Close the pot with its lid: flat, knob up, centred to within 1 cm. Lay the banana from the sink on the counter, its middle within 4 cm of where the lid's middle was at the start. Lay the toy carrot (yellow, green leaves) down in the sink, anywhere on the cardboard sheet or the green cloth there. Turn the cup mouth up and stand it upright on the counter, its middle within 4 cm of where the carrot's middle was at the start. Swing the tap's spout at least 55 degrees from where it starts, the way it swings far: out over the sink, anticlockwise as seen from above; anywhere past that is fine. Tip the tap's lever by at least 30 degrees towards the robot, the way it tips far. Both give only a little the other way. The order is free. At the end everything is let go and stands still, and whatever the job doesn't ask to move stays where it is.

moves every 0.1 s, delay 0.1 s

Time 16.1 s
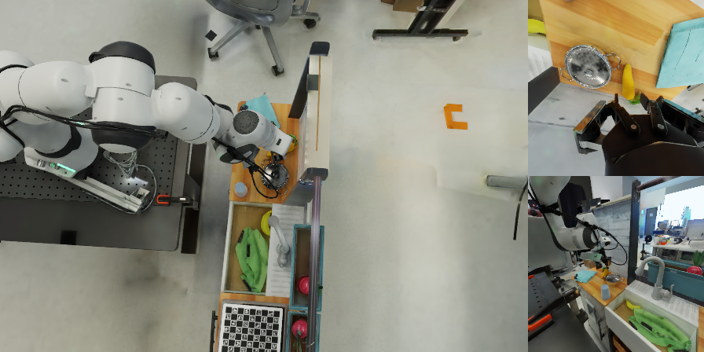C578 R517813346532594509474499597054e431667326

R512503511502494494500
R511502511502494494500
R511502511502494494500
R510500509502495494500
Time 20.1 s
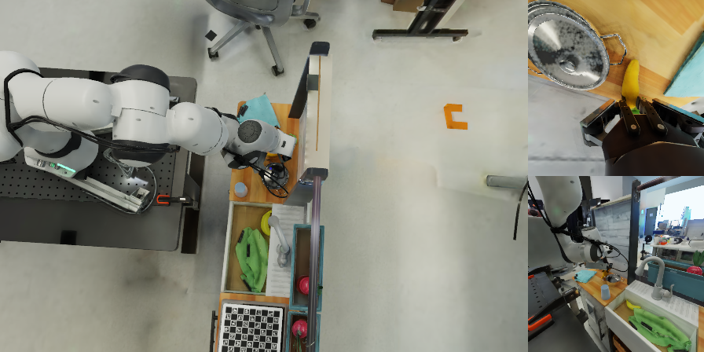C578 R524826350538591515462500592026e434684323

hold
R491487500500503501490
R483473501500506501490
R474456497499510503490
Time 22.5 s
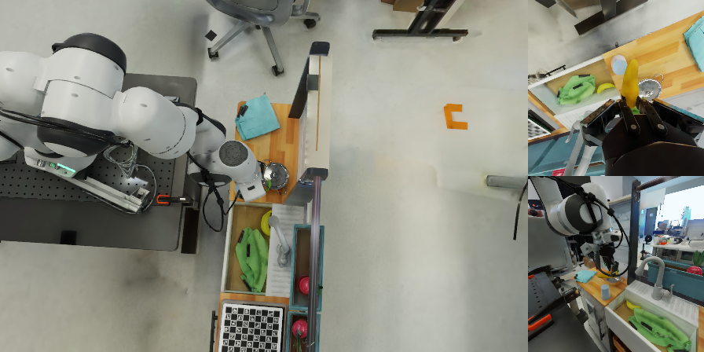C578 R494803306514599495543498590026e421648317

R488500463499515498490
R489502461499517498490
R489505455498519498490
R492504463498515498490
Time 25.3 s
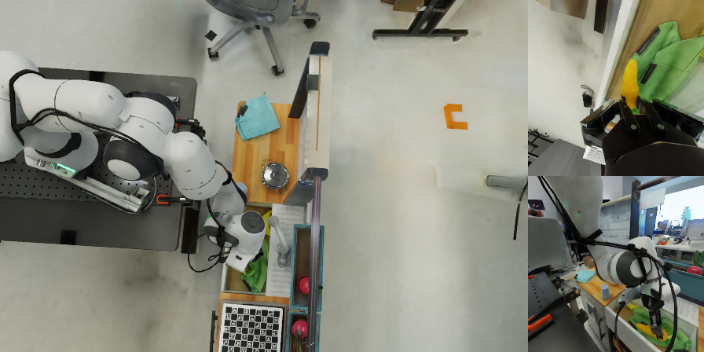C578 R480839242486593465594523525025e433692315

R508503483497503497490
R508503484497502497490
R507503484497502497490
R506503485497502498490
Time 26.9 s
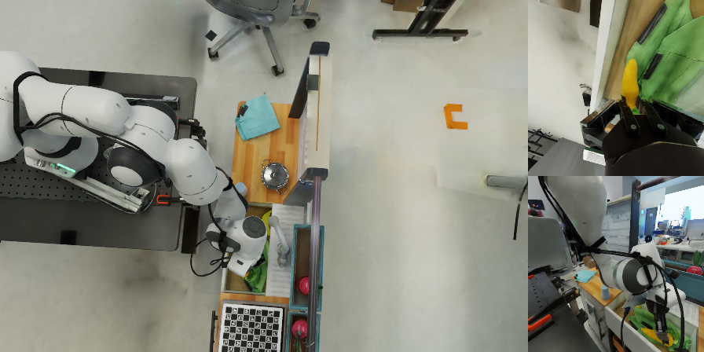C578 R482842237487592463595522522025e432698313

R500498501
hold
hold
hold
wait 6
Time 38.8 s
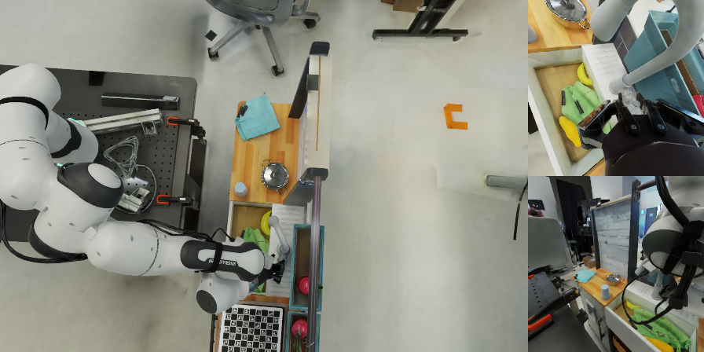C578 R512811247556577530580461454038e406681271

R491500504
R493499504
R494499503
R494499503
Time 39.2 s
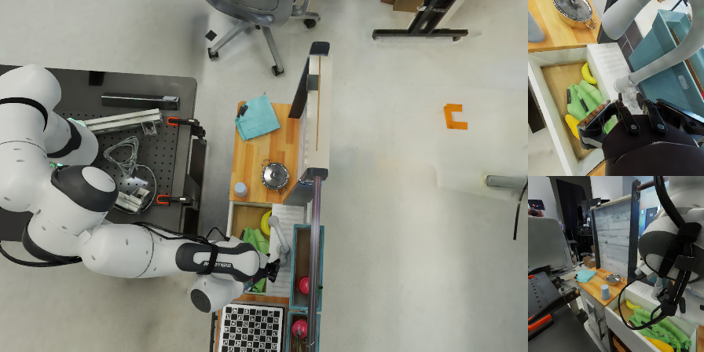C578 R509812248556577530580461454038e404679269

R492500503
R490501503
R490502503
R490502503
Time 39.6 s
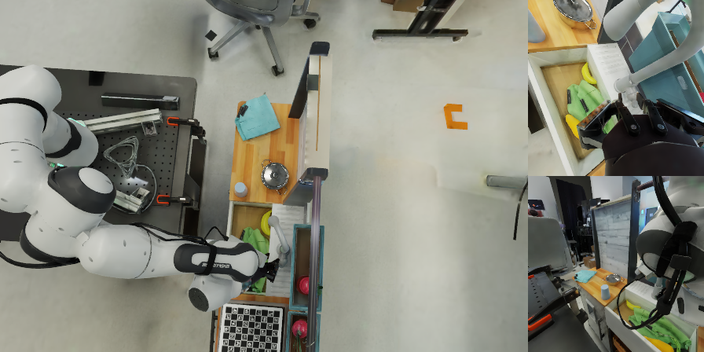C578 R508812248557577530579460454039e404679269

R490503503
R491503503
R491503503
R491503503
R491503503
R491503503
R491503503
R486494503
R482485504499498501500
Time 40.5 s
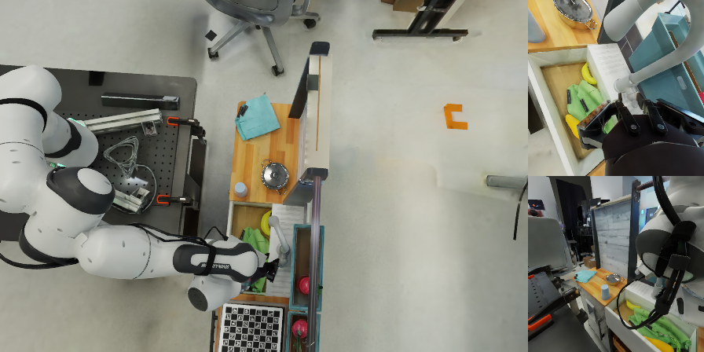C578 R508812248557577530579459454039e403679269

R480494517498497501500
R480506529496495501500
R482518539496495501500
R486526542495495501500
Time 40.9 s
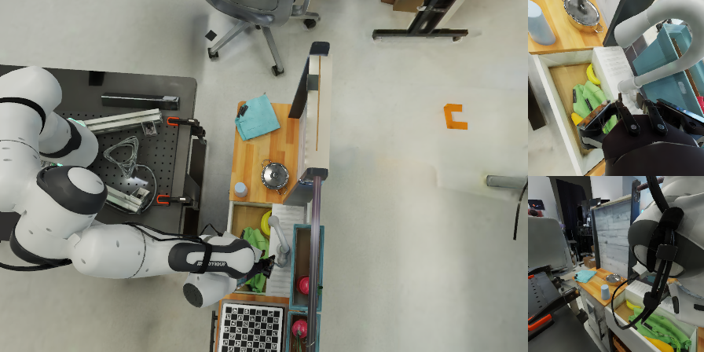C578 R505810251556577529580458457039e401675268

R493527540495495499500
R497528538495495498500
R501522525496497498500
R502524523496498497500
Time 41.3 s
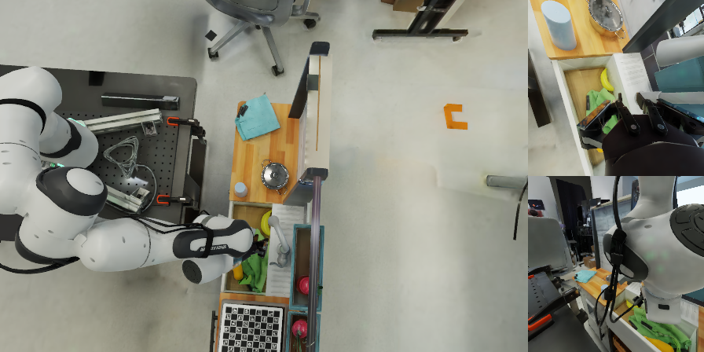C578 R499818266552580529584458466039e402677268

R503526524496498497500
R503530529496497497500
R504526522497498497500
R506527519497499497500
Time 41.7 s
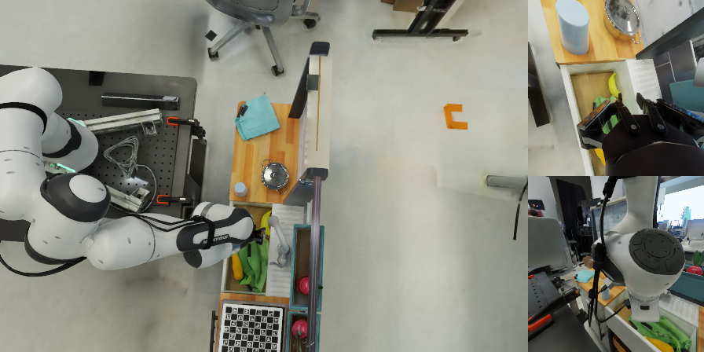C578 R497824274551581528585457471039e402682267

R508526515497499497500
R510526512498500497500
R511525510498500497500
R513520503498500497500
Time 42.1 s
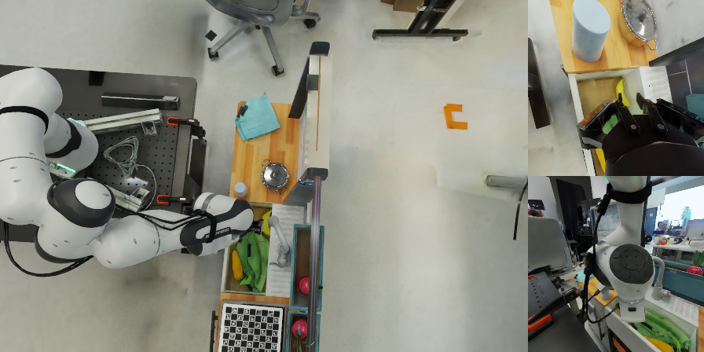C578 R495831283550582528586456475039e402690266

R516519498498501496500
R518518494498502496500
R518518493499502497500
R518518494499502497500
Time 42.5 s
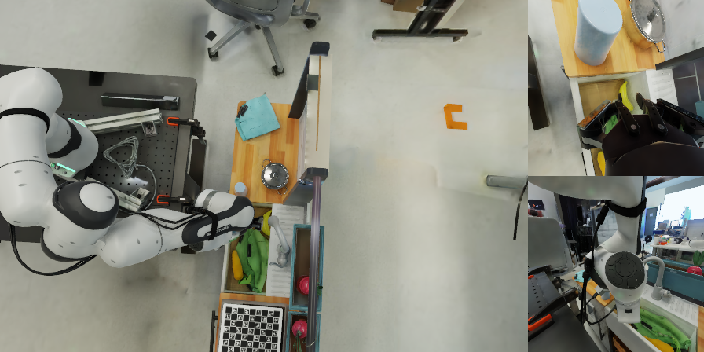C578 R495834285550582527586455477039e402693267

R518518494499502497500
R518518495499502497500
R518519496499501498500
R517516496
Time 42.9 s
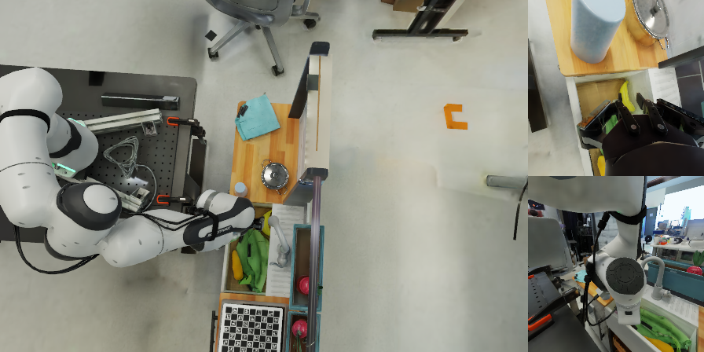C578 R496837285551582527586455476039e402697267

R516514495
R514512494
R512511493
R511511493
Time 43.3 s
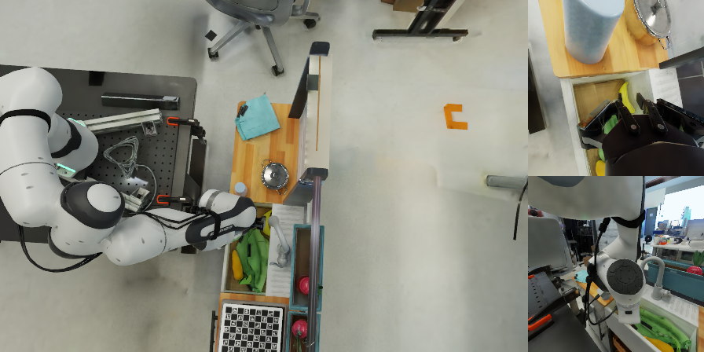C578 R498838285551582527586455476039e403698268

R511511494
R510510494
R508507495
R506503495
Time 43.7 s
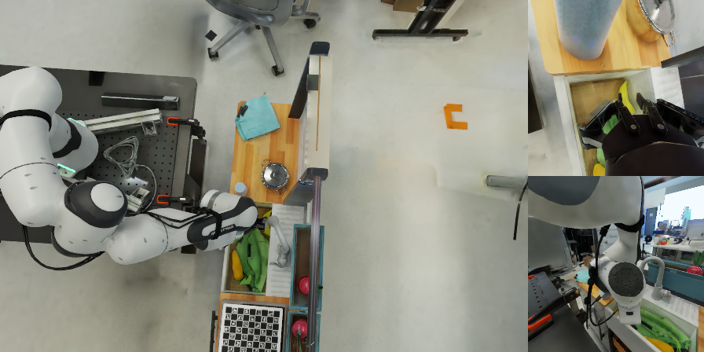C578 R499841285551582526586454477039e404701269

R504500497
R502498498
R500497500
R499498501
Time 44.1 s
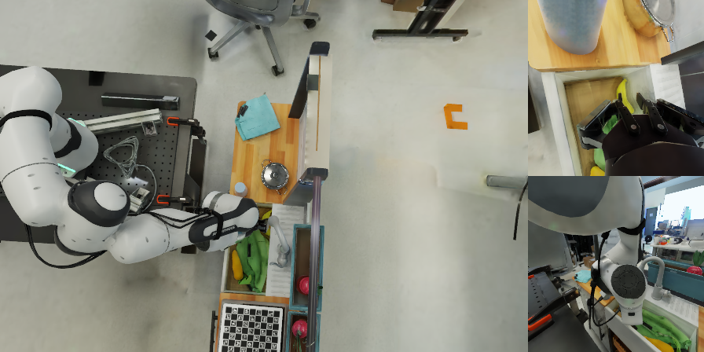C578 R501841283552581526585453476039e404702269

R498498501
R498498501
R498498501
R498498501
R498498501
R498498501
R498498501
R498498501
R498498501
R498498501
R499498500
R499498499
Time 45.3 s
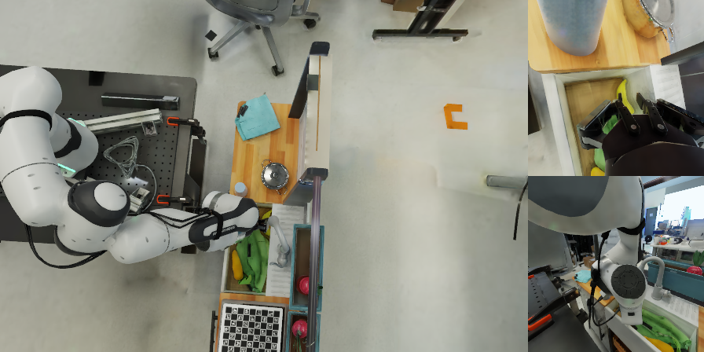C578 R501841284552581526585453475039e404702269

R499498499
hold
hold
hold
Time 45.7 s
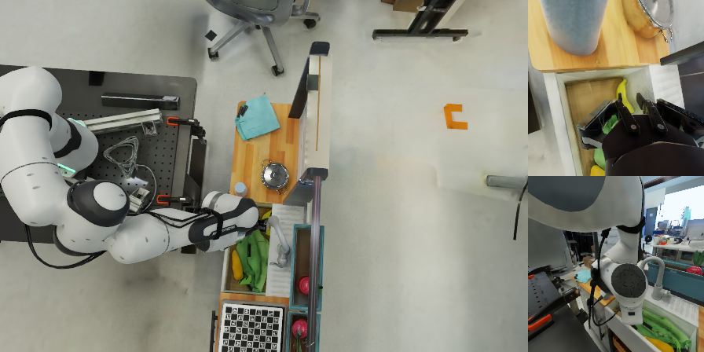C578 R500841284552581526585453476039e404701269

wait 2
R505506500500501498500
R510512500500501496500
R510517500500501496500
R510521500500502497500
R510523498500502497500
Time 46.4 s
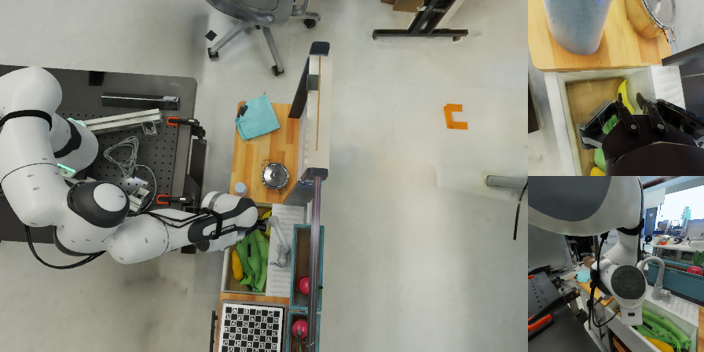C578 R500842284552581526585453477039e404703269

R510523498500502497500
R511519497500502497500
R510518497499502497500
R510518497499501498500
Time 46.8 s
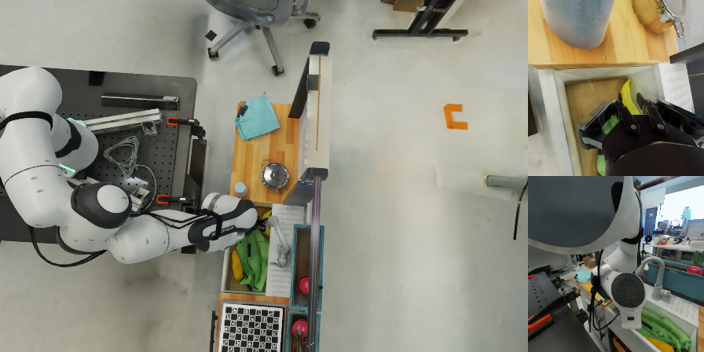C578 R500846284553581527585453476039e403706270

R510518498
R510516498
R509515497
R508513497
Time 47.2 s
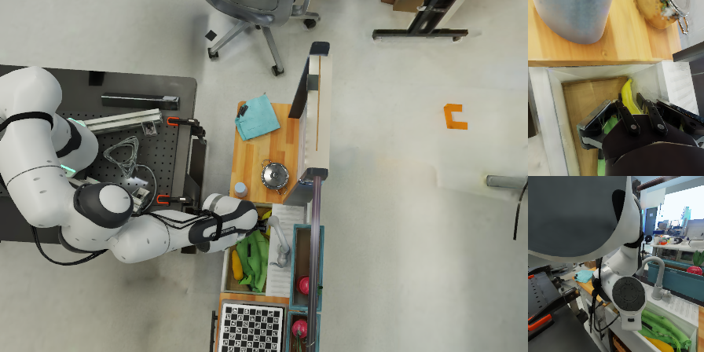C578 R501848284553580528584453475039e403708270

R507512497
R506512497
R508514497498501498494
R508515496498501498494
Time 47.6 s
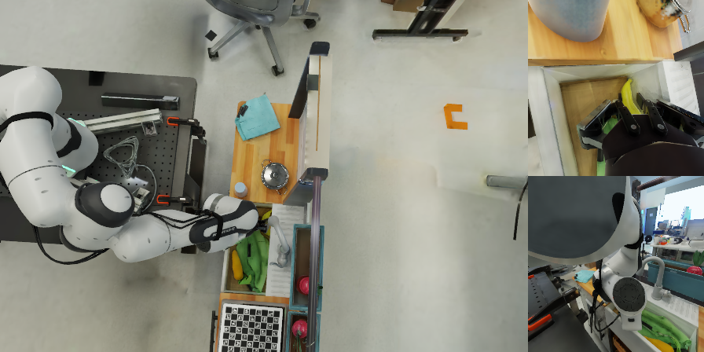C578 R501848284553580527584452475038e404709271

R508512496
R507508495e504509507
R505507496e504507506
R504507495
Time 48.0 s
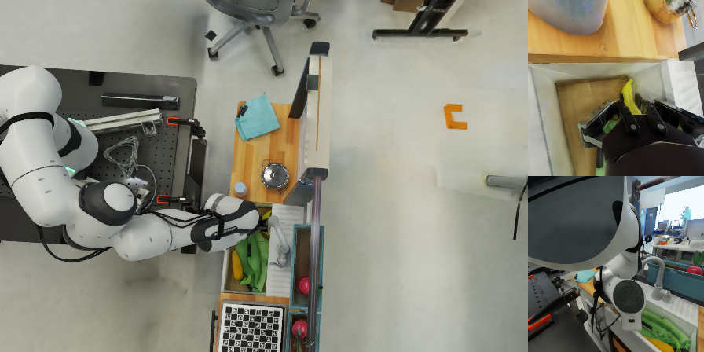C578 R502850284554580527584451475032e404711272

R504507496
R504507496
R504507496
R504507496
